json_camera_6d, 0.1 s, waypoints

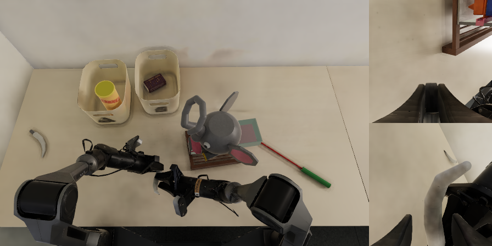R -83 199 814, -92 -6 38, -18 -81 -55, 37. L -92 158 849, 72 28 63, 69 -34 -64, 12. Camera 915, -1 -42 -91
{"right": {"position": [-0.083, 0.199, 0.814], "rotation": [-0.344, 0.579, -0.739, -0.178, -0.813, -0.554], "gripper": 0.037}, "left": {"position": [-0.092, 0.158, 0.849], "rotation": [-0.034, -0.897, 0.440, 0.693, -0.339, -0.637], "gripper": 0.012}}

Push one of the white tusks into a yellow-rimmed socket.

{"right": {"position": [-0.094, 0.198, 0.816], "rotation": [-0.350, 0.575, -0.740, -0.178, -0.816, -0.549], "gripper": 0.036}, "left": {"position": [-0.092, 0.158, 0.849], "rotation": [-0.033, -0.897, 0.441, 0.690, -0.339, -0.639], "gripper": 0.006}}
